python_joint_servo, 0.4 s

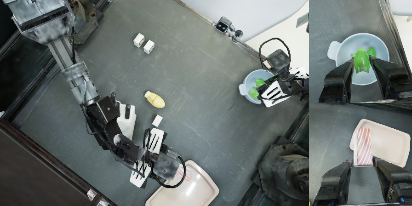R joints -28 30 -9 47 36 -71, 203 113 124, -10 73 -68, 98 19 6, 36. L joints -39 -11 50 6 30 -26, -185 226 70, -19 -31 -93, -94 33 8, 30. Camera 159 27 763, -12 -8 -99, -58 81 0
right.servo_j([-0.496, 0.522, -0.157, 0.825, 0.634, -1.239])
right.gripper.move(0.036)
left.servo_j([-0.682, -0.194, 0.870, 0.109, 0.524, -0.454])
left.gripper.move(0.030)

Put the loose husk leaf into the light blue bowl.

right.servo_j([-0.496, 0.522, -0.158, 0.825, 0.634, -1.239])
right.gripper.move(0.025)
left.servo_j([-0.687, -0.114, 0.921, 0.144, 0.392, -0.491])
left.gripper.move(0.020)
